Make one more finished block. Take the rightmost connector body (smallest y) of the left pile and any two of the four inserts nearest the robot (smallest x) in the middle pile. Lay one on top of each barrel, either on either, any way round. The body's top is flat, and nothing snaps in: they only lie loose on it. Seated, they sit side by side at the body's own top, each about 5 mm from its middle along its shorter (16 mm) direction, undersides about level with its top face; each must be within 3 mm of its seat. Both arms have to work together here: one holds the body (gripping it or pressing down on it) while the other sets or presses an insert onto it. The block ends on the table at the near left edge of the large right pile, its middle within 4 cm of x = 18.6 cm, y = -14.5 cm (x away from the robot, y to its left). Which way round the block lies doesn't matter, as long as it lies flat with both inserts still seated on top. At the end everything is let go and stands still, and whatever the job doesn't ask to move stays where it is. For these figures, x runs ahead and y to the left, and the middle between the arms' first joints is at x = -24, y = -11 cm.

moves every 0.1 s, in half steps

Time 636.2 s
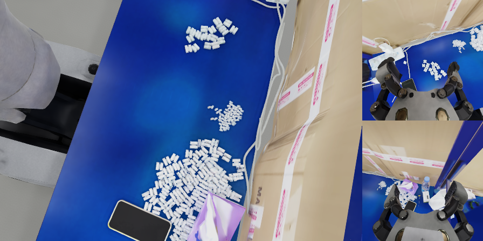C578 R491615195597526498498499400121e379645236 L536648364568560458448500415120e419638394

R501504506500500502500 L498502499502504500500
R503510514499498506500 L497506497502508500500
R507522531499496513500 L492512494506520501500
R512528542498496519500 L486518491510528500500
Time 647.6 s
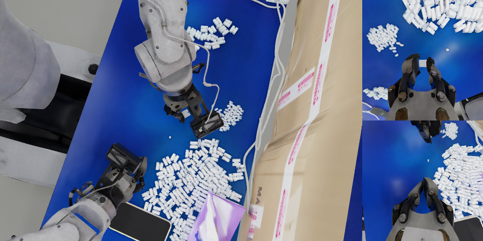C578 R478687265546558567582501443000e381619197 L505693291521594472417502444017e482601381

L491516434497448503490e478556435
L491520438497450503490e472558435
L492522459499464504490
L493520471499480502490
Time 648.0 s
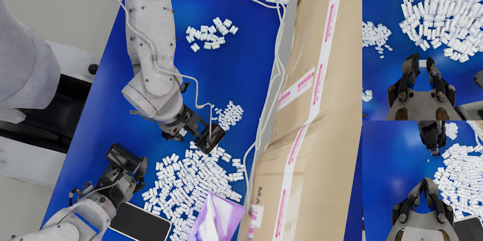C578 R478687265546558567582501443000e381619197 L504696280527594478437500422017e478610369

L500516490500490500490
L497512497
L500506500500498500514
L500502498500500500512
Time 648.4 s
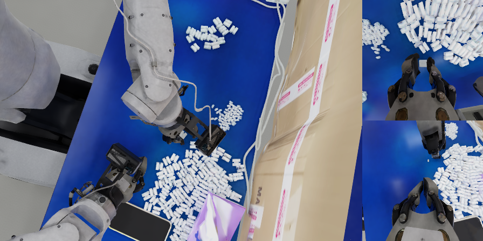C578 R478687265546558567582501443000e381619197 L504698280528594479440500420018e477611367

L498502499500500500510
hold
hold
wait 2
R500500500500502500500 L500494500
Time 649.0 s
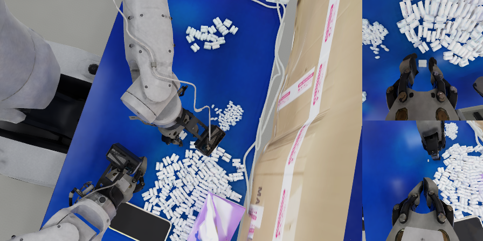C578 R478687265547558567582501442000e380619197 L504698279528594479440500420028e477611367

R500500500499504502500 L500486500
R501500504496520511500 L502478500497498503500
R506502507496534517500 L502474500493496506500
R507504521493548524514 L501478506481488515472
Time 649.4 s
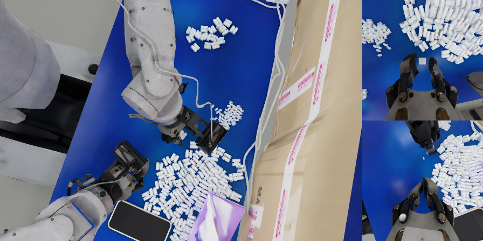C578 R480689264553566554568505427001e380621199 L504694279525594475442494419022e477611371

R513508528491560531512 L500482508470482521472e472536562
R512504542493562532509 L497494523461474528485e452550583
R517504545495562530500 L488500528454470533500
R520504549495562530500 L490504537455470535500
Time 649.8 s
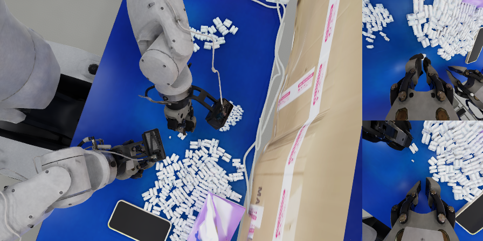C578 R482692269553582521523509403011e385633211 L503692283512587452462459417000e468619386

R521504546493564530500e573564606 L493502539454470533500
R523506544492558529500e581550606 L495502540454468533500
R523508546496554528500 L493502541456470533500
R523506536496540519500 L495504538463474527500
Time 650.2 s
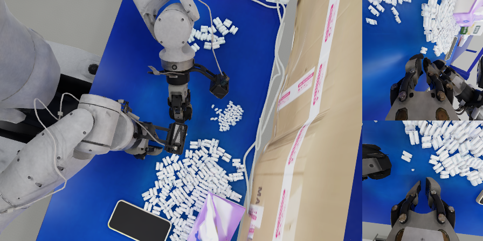C578 R486694275538592495478504402011e399642230 L501691289506568427491428431000e456624399

R523502529495528514500 L496506536471478523500e445520527
R512502518496516509500e516512560 L497506523481486517500e460516514
R508500515501506504500e497512548 L499504515488490511500
R500504508 L501498504493496504500
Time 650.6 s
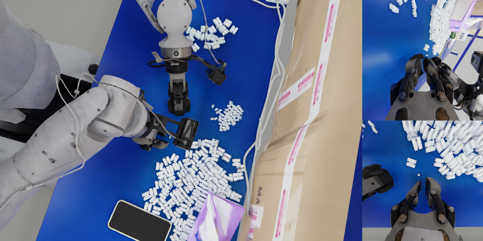C578 R489695278533594489469500405011e404643240 L500691293507559420505419441000e449627402

R497504505
hold
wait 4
R502502501
R504504501
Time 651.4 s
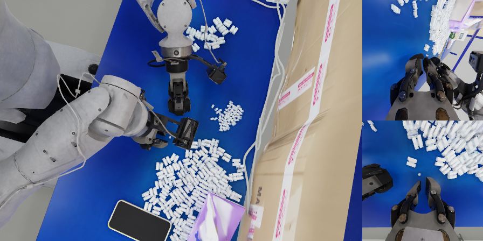C578 R489695279532594490468501405011e404644242 L501691293507559419505419442000e448627402

R506506499e485508532
R508506500e479510542
R503510503
R506506499
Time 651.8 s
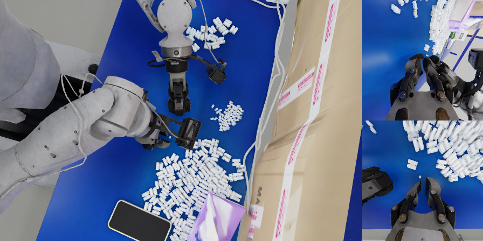C578 R490697279532594490468501405011e402645247 L501691293507559419505419442000e448627402

R510500498e491504531
R512496497e487506542
R506498501
R508498498
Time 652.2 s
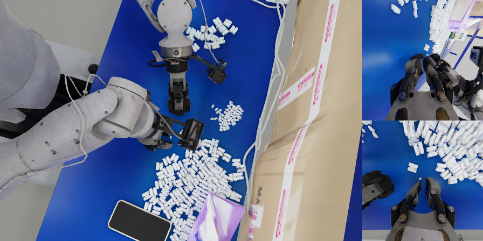C578 R492696278532594490468501405011e401645252 L501691293507559419505419442000e448627402

R510496498e497500530
R512492499e495500538
R508494508
R510492508
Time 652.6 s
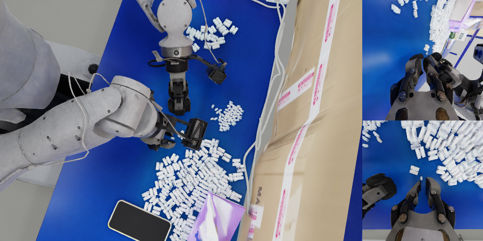C578 R494695279532594490468501405011e401645258 L501691293507559419505419442000e448627402

R509490504
R509490504e496498534
R507494503e493498532
R499500506
